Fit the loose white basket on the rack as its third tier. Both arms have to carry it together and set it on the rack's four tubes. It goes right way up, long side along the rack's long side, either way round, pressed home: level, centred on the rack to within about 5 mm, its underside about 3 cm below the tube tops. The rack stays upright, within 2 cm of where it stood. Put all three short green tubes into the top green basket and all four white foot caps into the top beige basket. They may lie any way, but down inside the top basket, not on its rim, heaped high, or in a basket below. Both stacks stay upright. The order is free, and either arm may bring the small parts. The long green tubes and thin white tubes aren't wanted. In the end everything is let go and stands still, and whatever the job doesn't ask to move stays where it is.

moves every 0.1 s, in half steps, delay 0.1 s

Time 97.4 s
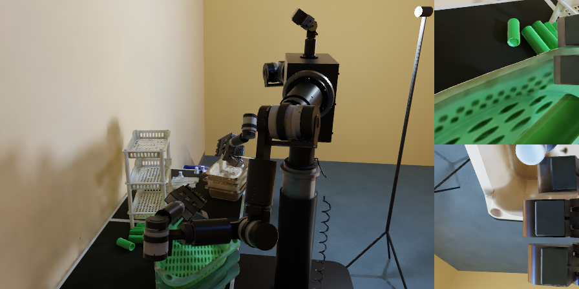C520 R532696722585549518517506402015e601648689 L467683535448586497474488596057e522653492

R504516499e492516529 L503516495e503496481
R501502504 L502504498e504498485
hold
hold
hold
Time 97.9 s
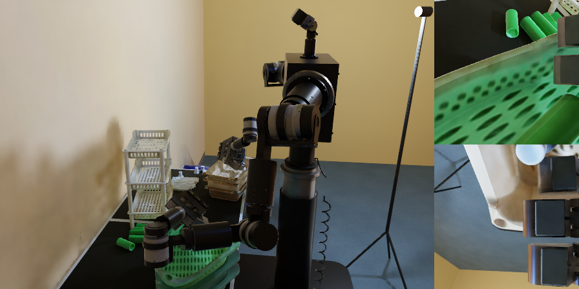C520 R533699721585549518517507402015e601649692 L468686533449586498475488596058e522653489

R500500500500502500523 L500500502500500500533
R500500500500502500523 L500500500500500500532
R498500500500500500505 L500500500500500500508
hold
hold
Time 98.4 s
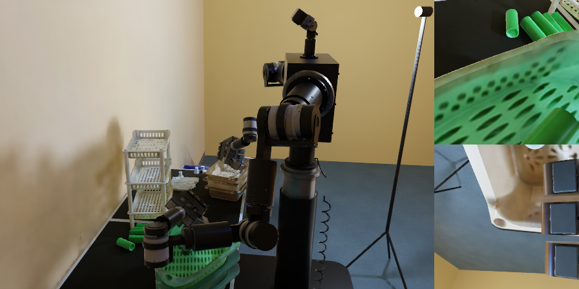C520 R533699721585549518516507402037e601649692 L468686533449586498475488596088e522653489

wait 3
R500500500 L500494498
R502498500 L500490498
R502488498 L496476501500498500500
R499480496e489512520 L494462503500494500500
R492472499e481516523 L476456518502482498470e497502507
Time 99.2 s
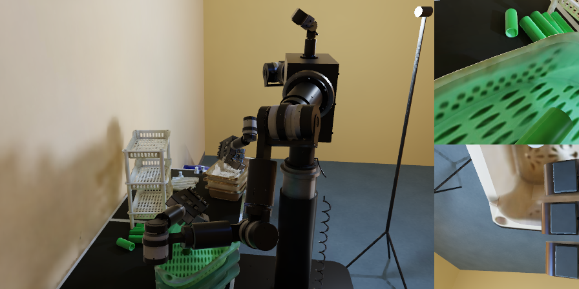C520 R533697721586549517516507402037e599650692 L469682533450587496474489596088e522653491

R485464506 L462456530501472494470e496504517
R469460513499500504509 L442466545503458492500
R454460519497500507509 L427478557503448490500
R435468526495500507500e441516515 L422486562503444490500
R422474532495498509500e429518523 L418490564503440490500
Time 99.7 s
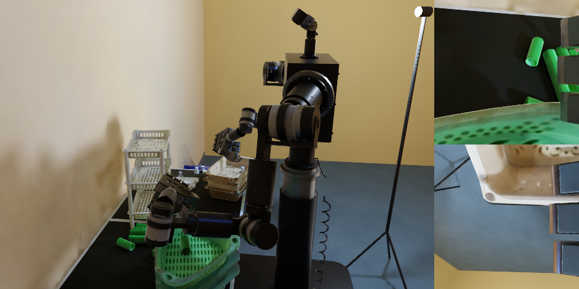C520 R523687725584551517516505401045e590652695 L453674546464591479437492577058e523655503

R410482537496498511500 L418498564502440488500
R407490540495500509500 L420504562502440488500
R405496540495500509500 L422510562502440486500
R407502540495498509500 L424518562502440486500
R409512542495498509500 L424522562502440488500
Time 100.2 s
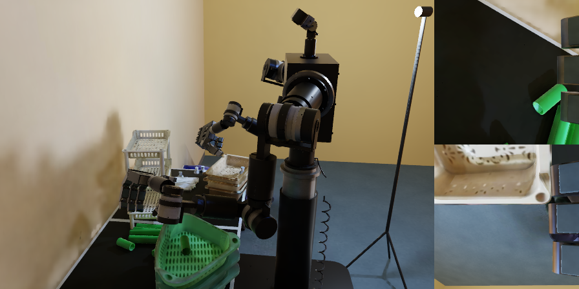C520 R498685735579559515517502401045e571655701 L431676563492594468404502529058e527654529

R409520540496500511500 L426524559502440488500
R413528539495500509500 L433534556502440488500
R415534539497498507500 L439546551502440488500
R416544536497498507500 L446558544502440486500
R418550536495498509500 L452566543502442486500
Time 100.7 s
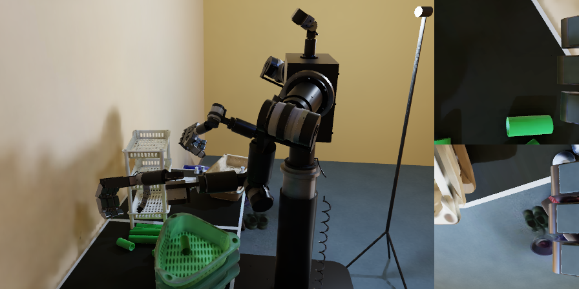C520 R477693745575565514518500402045e557654707 L415686576518594472403513479058e529643557

R426548535497498507500 L457566541502444488500e466440558
R432548532499498504500 L461568536502444488500e443436541
R443538526497500507500 L463556526499454490500
R457528521 L469540521501462494500
R477514511 L481518511502480498500
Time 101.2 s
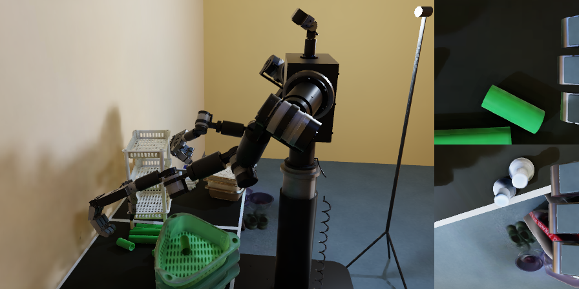C520 R459706752571570511519497402045e546651714 L405704585539591488426524437058e518627570

R494502503 L492500499
hold
hold
hold
R514506510 L512508486497494494500
R529512520 L523516474495488491500
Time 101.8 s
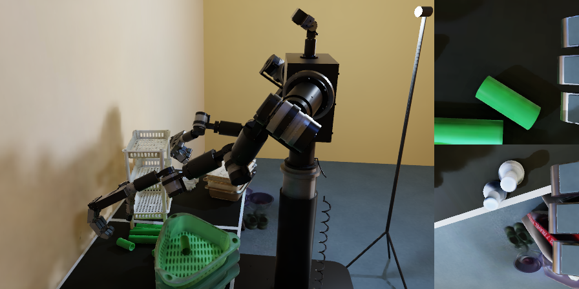C520 R458707754570570512519498402045e546651715 L404705584542590491432525431058e512624570

R538520527 L527524466492484489500
R543528528 L531530463492482489500
R538534525 L528534468495484491500
R531536520 L522536472495488491500
R518534512 L512536484495492495500e484520474
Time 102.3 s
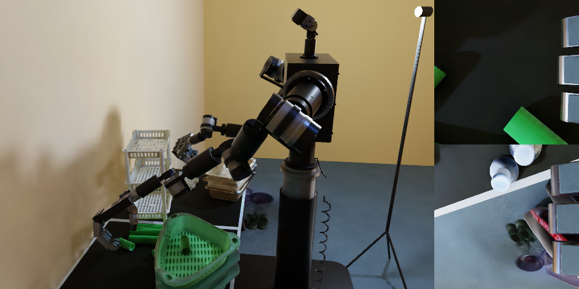C520 R468714761571570512519498402045e554654719 L411714576552585492445526421058e510622570

R509534507 L503534492e483526466
R505530503 L503530493
R500522502 L501522496
R500510500 L500512498
hold
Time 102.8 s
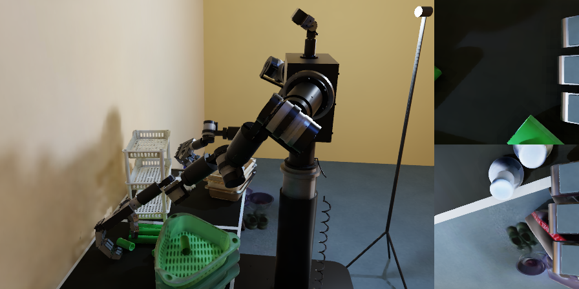C520 R469721761571570511519497402045e555655721 L411720575553585493447526419058e506625565

hold
hold
hold
R500508500500500500487 L498514500500500500480
R502514502500500500487 L497528505500500500480
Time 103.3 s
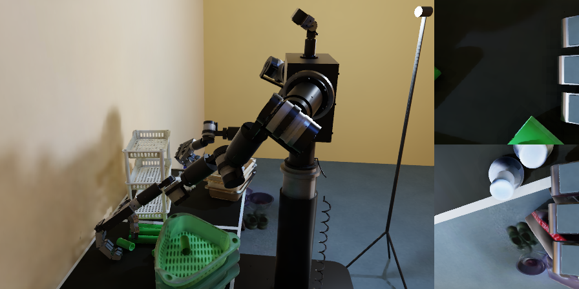C520 R469721761570570511519497402030e555655721 L411722576553585493447526420036e505625564

R502508502500500500486 L496516499500500500481
R500500502500500500483 L495500495498500500478
hold
hold
hold
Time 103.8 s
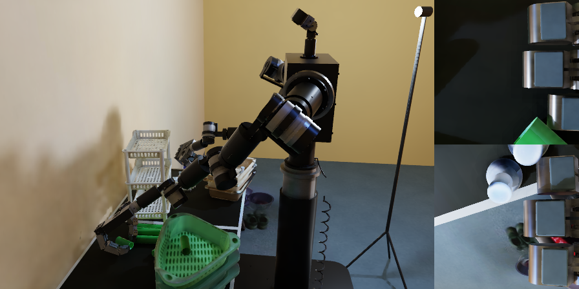C520 R469722762570570511518497402015e555655721 L411723575553585492447526419017e500624560

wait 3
L500498500
R500480500 L500480500
R500462500 L502464500
R500456498 L503454504
R500450498 L505452505
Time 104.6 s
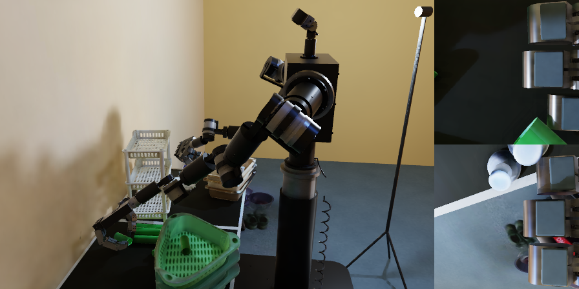C520 R469715762570570512519498402015e556655721 L410716575552585491446525420016e506624565

R500472498 L503472504
R500494500 L501494504
hold
hold
hold
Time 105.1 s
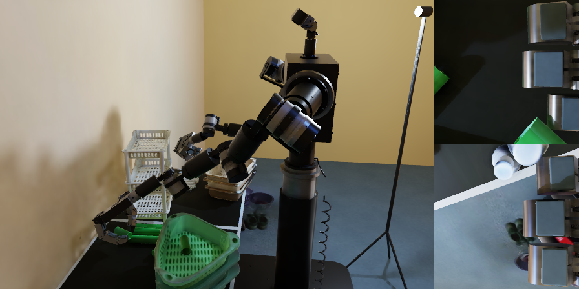C520 R469711762570570512519498402015e557655720 L410712576552585492446525420016e512622571

hold
R512486488 L520478495498496498500
R523470478 L541456492497494496500
R536454467502504500500 L562436493497490496500
R544442457502506500500 L572420494493488495500
R549436450500506498500 L588412495497484494500e585556484
R553434450502506498500 L597408498497484492500e576550479
